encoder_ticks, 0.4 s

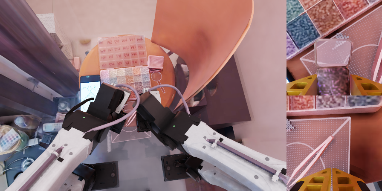R joints 41 65 23 -22 2 41, 178 -28 18, 34 26 -90, 5 -97 -25, 0. L joints -30 65 27 -31 1 1, 196 69 28, 31 -18 -93, -50 -86 0, 35. Camera 62 16 625, 31 -8 -95, -11 -99 5
2514,2793,2305,1796,2076,2511,0,1710,2791,2352,1700,2056,2057,35

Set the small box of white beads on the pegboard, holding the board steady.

2511,2803,2303,1793,2081,2511,0,1715,2816,2341,1717,2059,2061,24
